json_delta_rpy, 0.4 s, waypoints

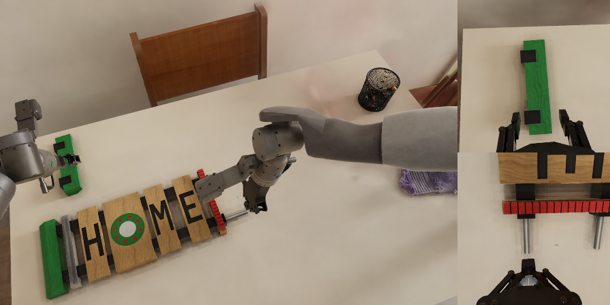R 415 -133 45, 0 17 -98, 100 3 0, 0. L 645 257 83, 50 2 -87, 4 -100 -1, 55. Camera 121 20 811, 50 -18 -85, -33 -94 0

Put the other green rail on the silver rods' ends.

{"right": {"position": {"x": 0.1, "y": 0.0, "z": 0.0}, "rotation": {"roll": 0.0, "pitch": 0.0, "yaw": 0.1}}, "left": {"position": {"x": 20.3, "y": 0.4, "z": -62.3}, "rotation": {"roll": 0.0, "pitch": -0.3, "yaw": 0.1}, "grip": 0.88}}
